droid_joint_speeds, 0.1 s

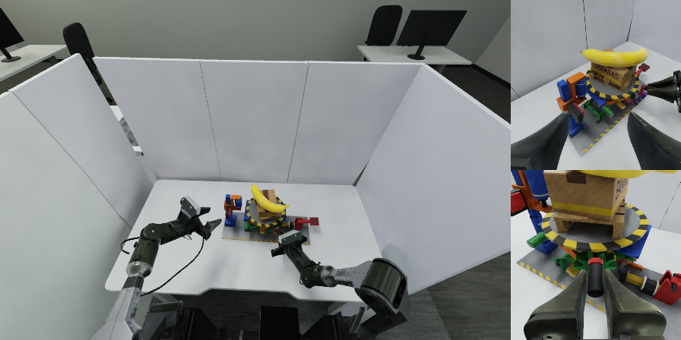R joints 53 98 -26 32 -47 -14, 298 -58 139, 82 43 -38, 47 -88 0, 16. L joints 9 57 -43 -62 51 82, 278 193 297, 65 -59 -48, -67 -74 0, 61. Camera -95 19 944, 68 4 -73, 5 -100 0

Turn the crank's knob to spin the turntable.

[-0.11, 0.02, 0.04, -0.16, -0.04, 0.09, 0.89, 0.00, 0.00, 0.00, 0.00, 0.00, 0.00, 0.38]
